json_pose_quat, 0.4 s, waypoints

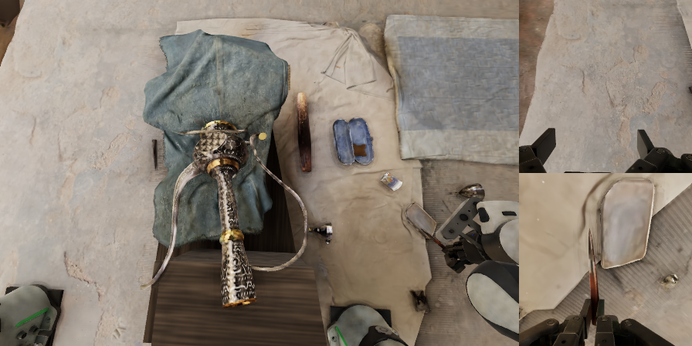R 233 -701 58, -17 -18 -97, 72 -69 0, 10. L 345 528 381, 46 -1 -89, 0 -100 1, 88. Camera 297 -196 685, 20 3 -98, 5 -100 -2
{"right": {"position": [0.233, -0.701, 0.058], "rotation": [0.050, 0.913, 0.390, -0.113], "gripper": 0.010}, "left": {"position": [0.345, 0.528, 0.381], "rotation": [0.006, 0.972, 0.004, 0.236], "gripper": 0.088}}

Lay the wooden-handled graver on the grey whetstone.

{"right": {"position": [0.236, -0.690, 0.065], "rotation": [0.043, 0.914, 0.393, -0.092], "gripper": 0.000}}
